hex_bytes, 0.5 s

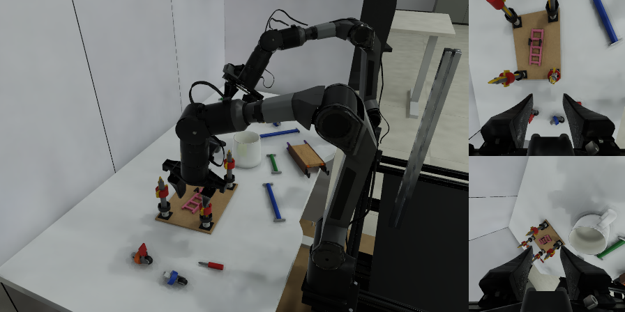R -7 454 955, -49 78 -39, 74 61 29, 49. L -90 515 623, -8 98 19, 92 15 -37, 55. Camera 643, 0 55 84, 100 0 0

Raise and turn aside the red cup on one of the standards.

8008008008008008008008A983C9BB6BB8157D76F8
